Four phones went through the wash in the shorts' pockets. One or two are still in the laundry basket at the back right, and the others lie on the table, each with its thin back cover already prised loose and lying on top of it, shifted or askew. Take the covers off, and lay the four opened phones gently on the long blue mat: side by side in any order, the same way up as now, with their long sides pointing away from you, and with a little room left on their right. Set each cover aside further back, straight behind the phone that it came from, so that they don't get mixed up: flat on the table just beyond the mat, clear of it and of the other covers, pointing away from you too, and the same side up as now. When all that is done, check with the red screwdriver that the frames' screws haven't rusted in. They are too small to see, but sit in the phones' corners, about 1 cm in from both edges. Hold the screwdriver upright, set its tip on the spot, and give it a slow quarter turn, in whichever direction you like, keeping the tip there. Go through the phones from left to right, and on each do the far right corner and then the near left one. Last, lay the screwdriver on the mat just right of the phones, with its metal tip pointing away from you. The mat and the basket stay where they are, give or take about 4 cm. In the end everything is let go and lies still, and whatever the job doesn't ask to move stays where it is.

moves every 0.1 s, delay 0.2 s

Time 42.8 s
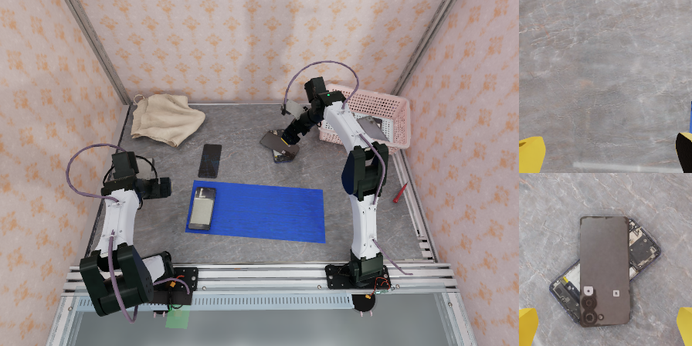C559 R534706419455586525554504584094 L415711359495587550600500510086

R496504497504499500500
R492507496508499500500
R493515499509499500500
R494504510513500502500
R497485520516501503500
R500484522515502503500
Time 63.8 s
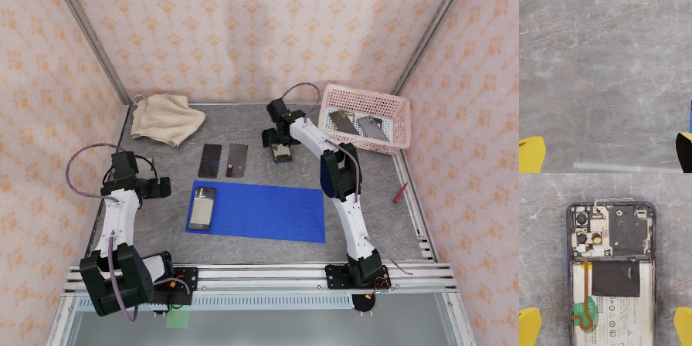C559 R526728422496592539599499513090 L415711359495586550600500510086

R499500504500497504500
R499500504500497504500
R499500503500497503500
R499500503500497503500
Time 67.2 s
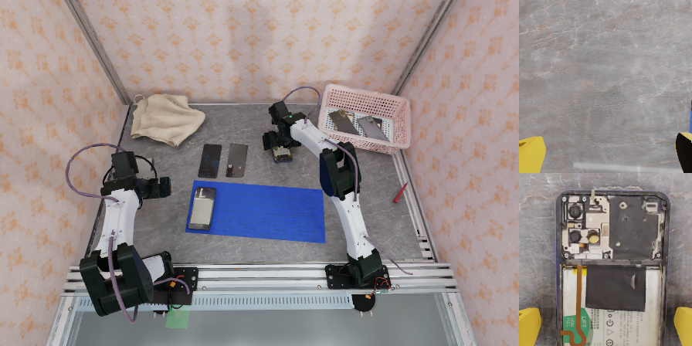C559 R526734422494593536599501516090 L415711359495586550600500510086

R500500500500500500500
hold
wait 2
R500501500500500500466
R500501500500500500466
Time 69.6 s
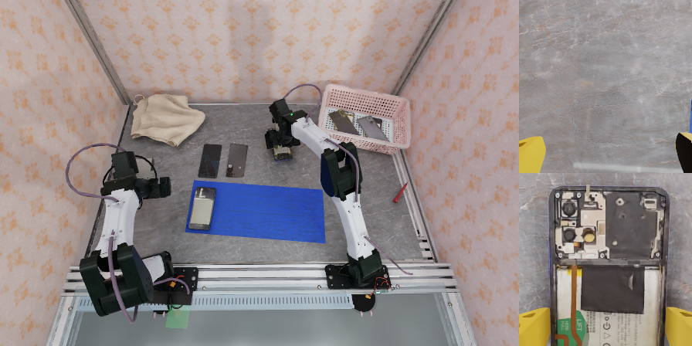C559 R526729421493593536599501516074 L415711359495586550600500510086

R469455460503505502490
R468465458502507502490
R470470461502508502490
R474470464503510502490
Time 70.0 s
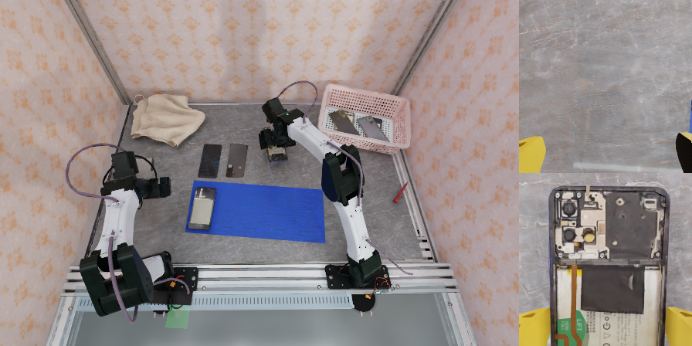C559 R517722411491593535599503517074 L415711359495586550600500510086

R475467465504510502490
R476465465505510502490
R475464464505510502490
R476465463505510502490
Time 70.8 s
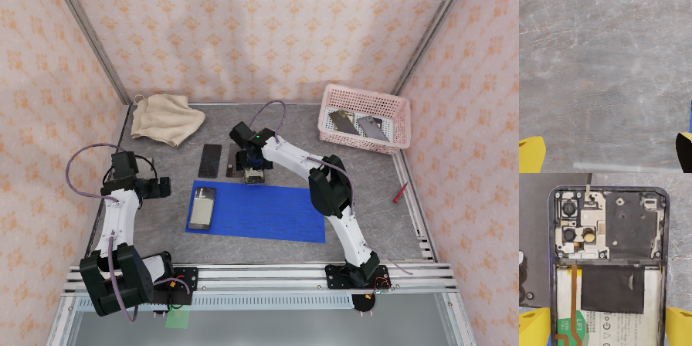C559 R498724388494595532600503509074 L415711359495586550600500510086

R482465461506510503490
R483465461507510503490
R484466461507509503490
R486467460506509504490
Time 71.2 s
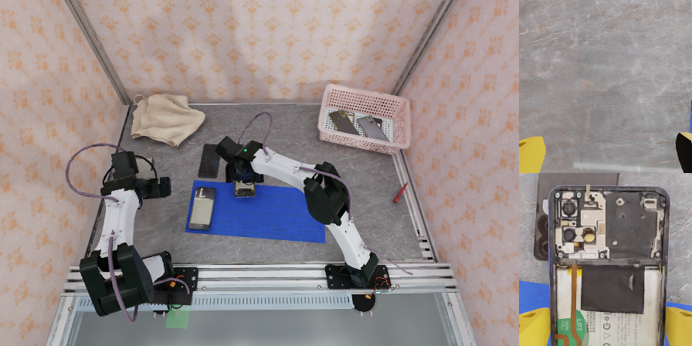C559 R490724375495595532600504505074 L415711359495586550600500510086

R487467461506509504490
R490475463505509503490
R492482467505508502490
R497482477505507501490
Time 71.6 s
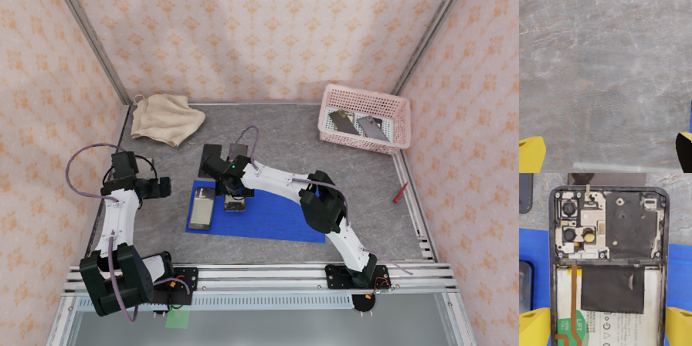C559 R483724363494594532600506502074 L415711359495586550600500510086

R500486486505507500490
R502490493505506499490
R503495495505506498490
R503499494505504497490
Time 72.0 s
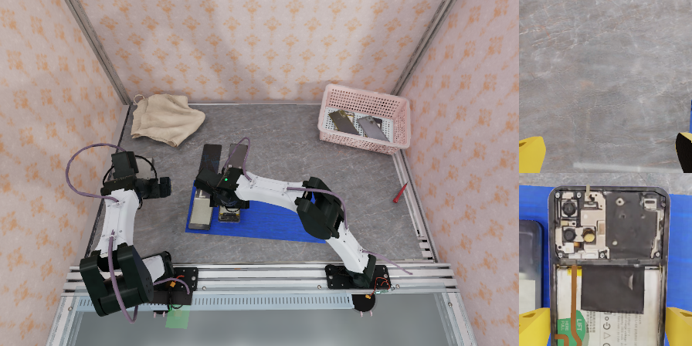C559 R480725355494595532600506498074 L415711359495586550600500510086

R503501493504504497490
R502503494504503497490
R501503496505503497490
R500505497505503498490
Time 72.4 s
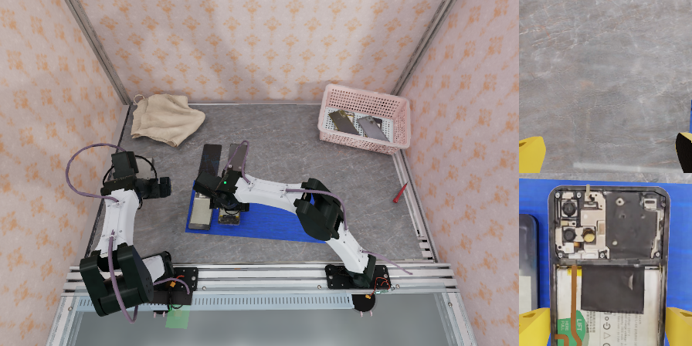C559 R481727353496595532600505497074 L415711359495586550600500510086

R500505497505503498490
R499504497505503498490
R499501498505503498490
R499498499505502499490
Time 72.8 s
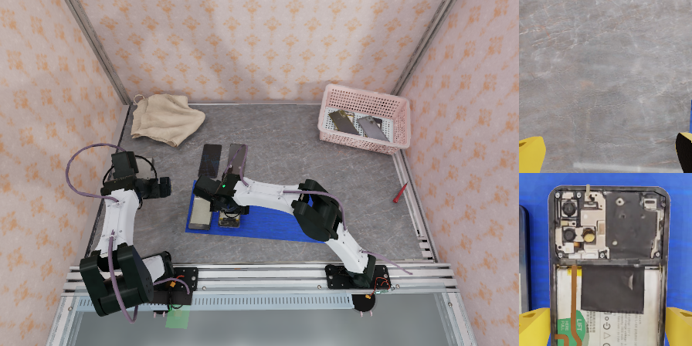C559 R481730352497595532600504496074 L415711359495586550600500510086

R500496500505502499490
R500495500505502499490
R501494500505502499490
R501494500505502498490
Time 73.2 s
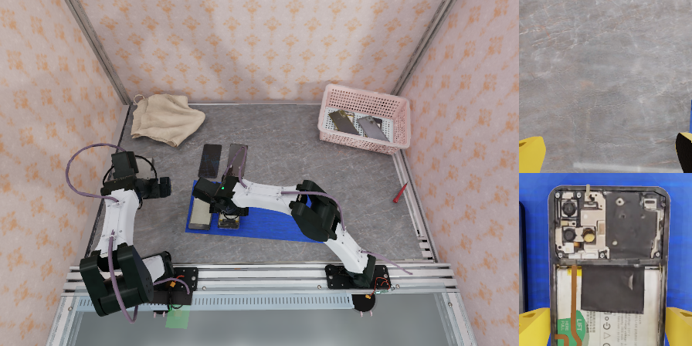C559 R480731352497595532600504496074 L415711359495586550600500510086

R501494500505502498490
R501493500505502498490
R501493500505502498490
R501493500505502498490
R501493500505502498490
R501493500505502498490
R501493500505502499490
R501493499504502499490
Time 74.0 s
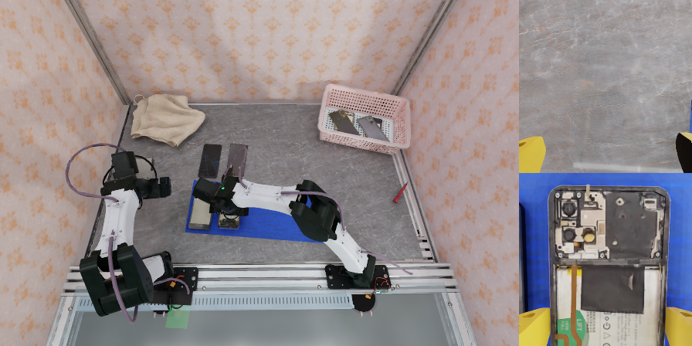C559 R480731352497594533600504496074 L415711359495586550600500510086

R501494500503502499490
R502495501
R501495502
R500495502
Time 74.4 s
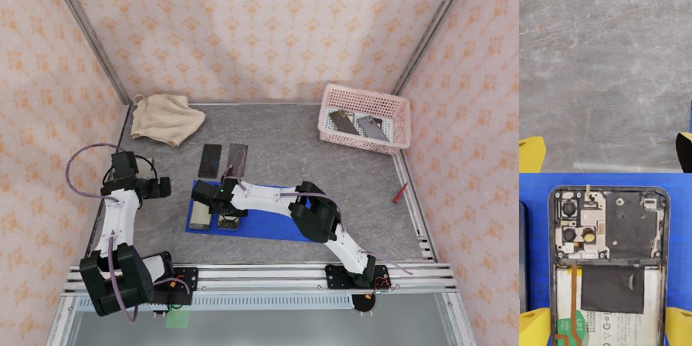C559 R480731351498593536600504495074 L415711359495586550600500510086

R500495501
R500495501
R500495501
R500495501
R500495501
R500495501
R500496500
R501497500
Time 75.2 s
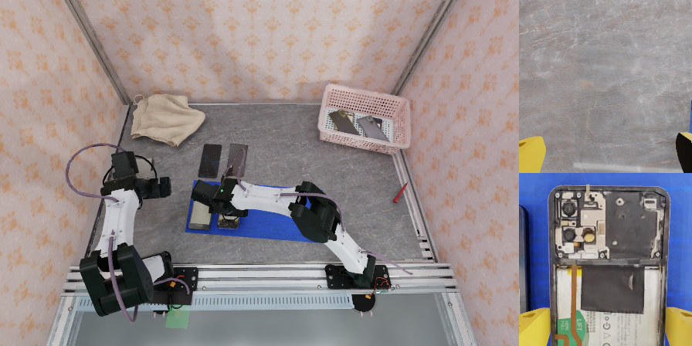C559 R480730352498593537600504494074 L415711359495586550600500510086

R501498500
hold
hold
hold
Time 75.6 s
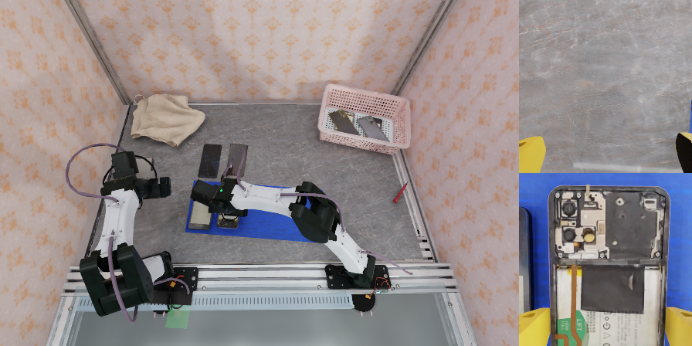C559 R480730352498593537600504494074 L415711359495586550600500510086

hold
hold
R501503499
R502506499499500499490
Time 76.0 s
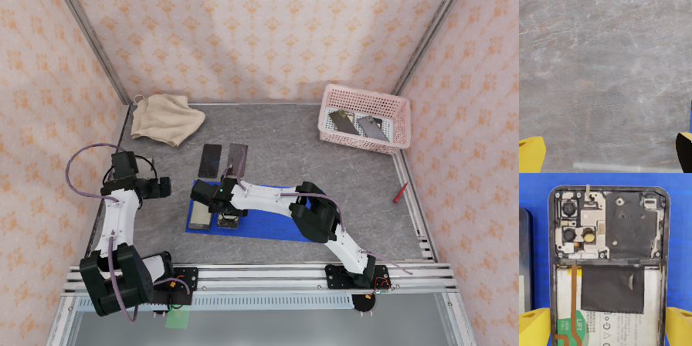C559 R480729352499593537600504494074 L415711359495586550600500510086

R502508499
R502510499498500498490
R503512499498500497490
R503512499498500497490
R503510499
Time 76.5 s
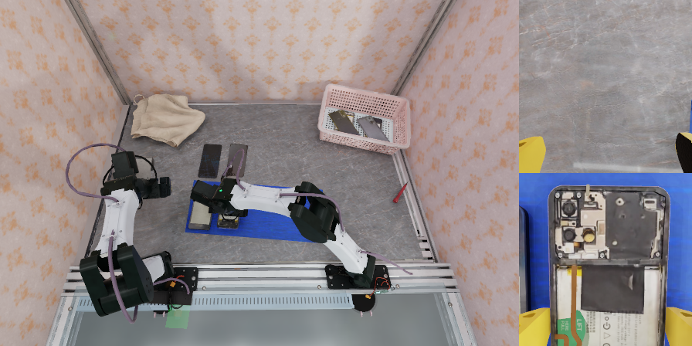C559 R480731352500593537600503494074 L415711359495586550600500510086

R502508499
R502507499499500499490
R502509499499500498490
R503512499
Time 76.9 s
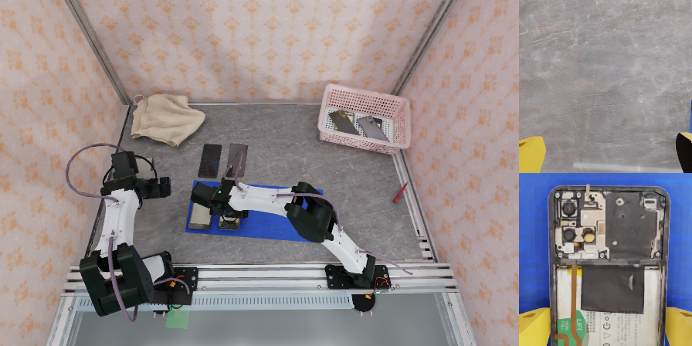C559 R481733352502593536600500494074 L415711359495586550600500510086

R503512499498500498490
R504514498498500497490
R504516498498500497490
R500500500500500500490
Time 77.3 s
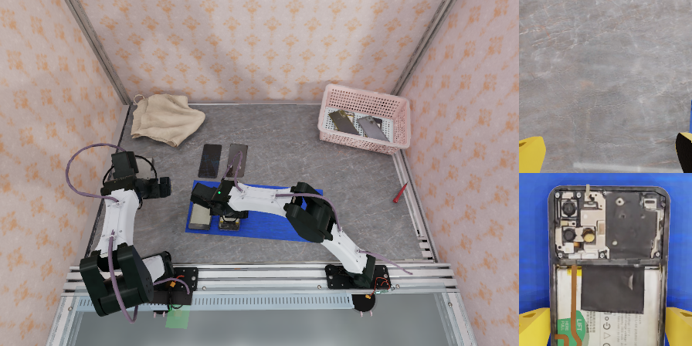C559 R481734351503593536600500494074 L415711359495586550600500510086

hold
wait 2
R500501500500500500514
R500501500500500500511
R500501500500500500509
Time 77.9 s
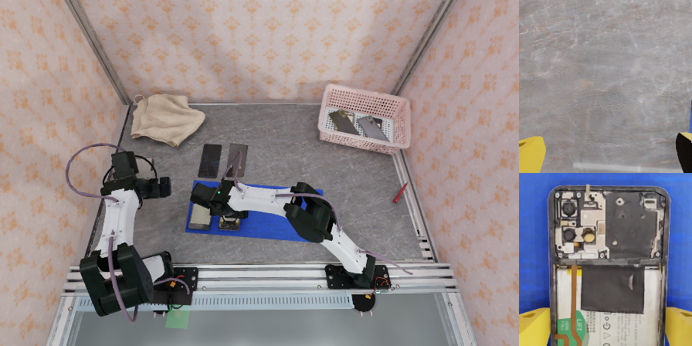C559 R481734351503593536600499494075 L415711359495586550600500510086

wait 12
R498491500500500502500
R495482501501500504500
R492468502502500507500
R489453504503500510500
R499445507503499509500
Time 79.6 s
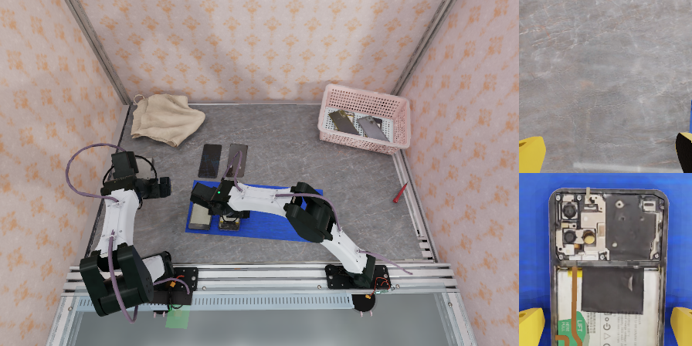C559 R480734352503593537600500494085 L415711359495586550600500510086

R511439509503498507500
R524441516502497504500
R534449522502496501500
R543463529501495498500
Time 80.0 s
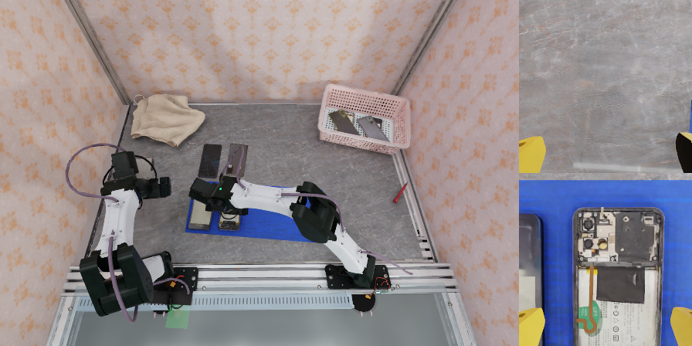C559 R479723353496592539600507495085 L415711359495586550600500510086

R545472531500495497500
R542475530500493497500
R538473529501492499500
R536471529502492501500
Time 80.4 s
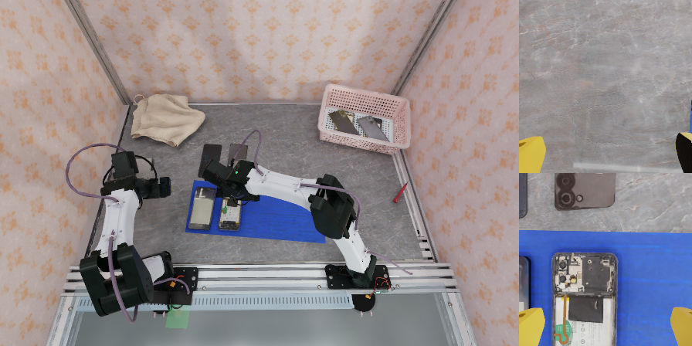C559 R491717363499592540600503495085 L415711359495586550600500510086

R535470530503492502500
R533470531504492503506
R531470532504491503506
R531471532505491504500
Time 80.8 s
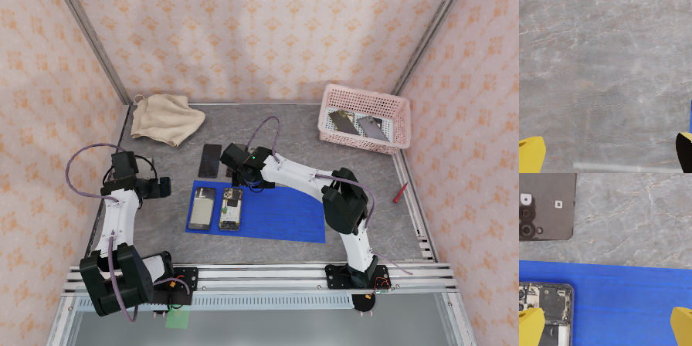C559 R502714371501592539600500498086 L415711359495586550600500510086

R531470532505491504500
R531470531506491504500
R530469531506491504500
R531469531507491504500
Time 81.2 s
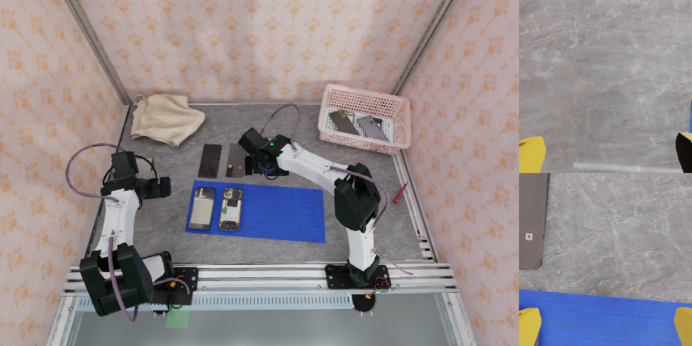C559 R513711381501592540600499502090 L415711359495586550600500510086

R531469530507491504500
R532469530508491505500
R531467530508491505500
R530466531509491505500
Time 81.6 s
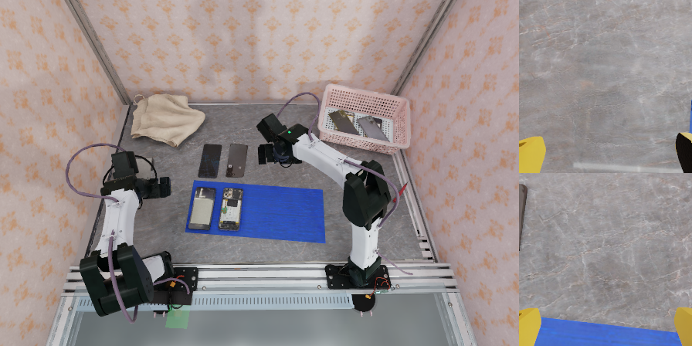C559 R525707392499591542600498505090 L415711359495586550600500510086

R529464531510491505500
R528461533512490506500
R527456535513490506500
R527458536513490506500
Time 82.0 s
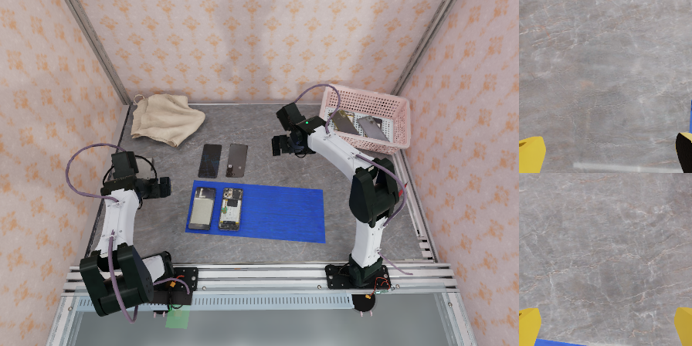C559 R536706400498591542600498509090 L415711359495586550600500510086

R528462537513490505500
R528471536512490504500
R529479536510490503500
R529480536510490503500
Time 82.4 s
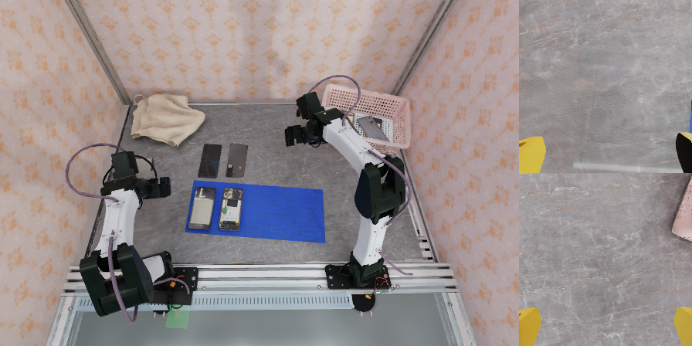C559 R547702409495589546599499513090 L415711359495586550600500510086

R530482538511490503500
R531484537511490503500
R532484537511490503500
R532482537512489503500
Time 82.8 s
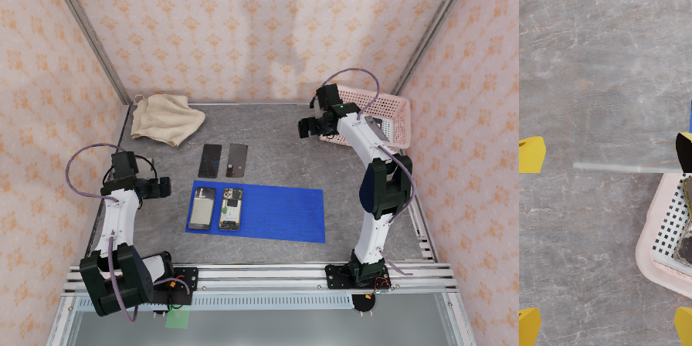C559 R558701416493587549599499516090 L415711359495586550600500510086

R532481537513489503500
R533482536513489503500
R533483536513489503500
R533486536513489503500
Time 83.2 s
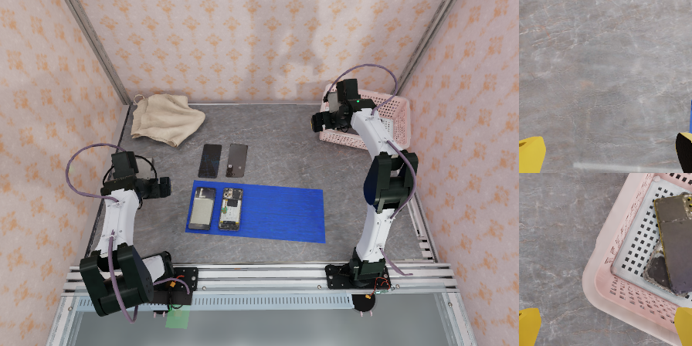C559 R571700425489584553598500520090 L415711359495586550600500510086

R534488535513489503500
R533491534514489502500
R531493532514489502500
R521491527513490501500
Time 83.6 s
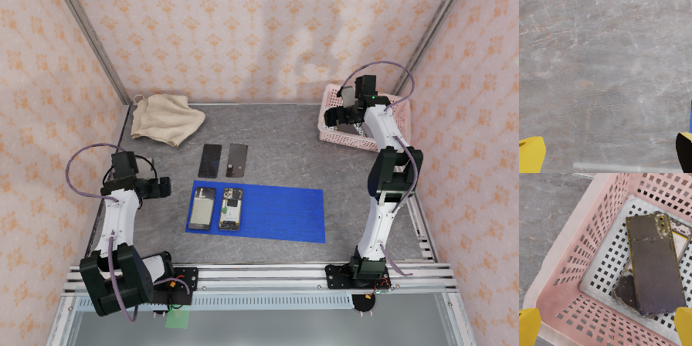C559 R583702433485581556597501524090 L415711359495586550600500510086

R517491525512491500500
R513490523512491500500
R513490522512492500500
R515490520512493500500
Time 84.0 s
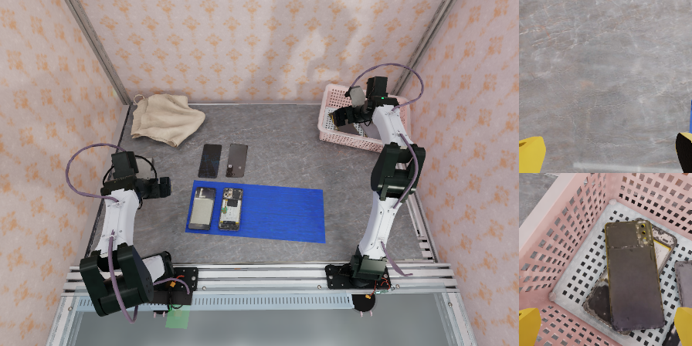C559 R589705437483580558596500529090 L415711359495586550600500510086

R514490519511494500500
R510487518511494500500
R506487515510494500500
R504489512509495500500
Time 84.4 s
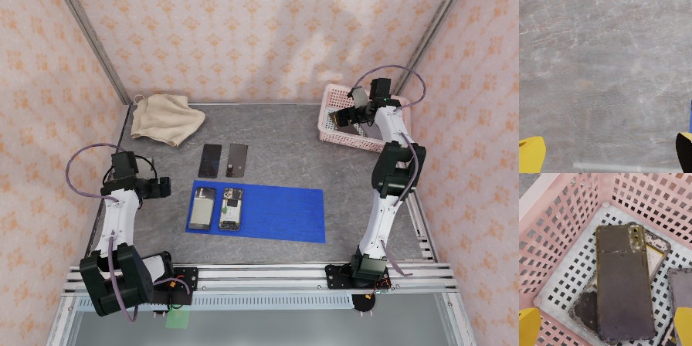C559 R593708439482579559595499531090 L415711359495586550600500510086

R505490510508495501500
R505494509506496501500
R505496507506496501500
R505495507506496501500
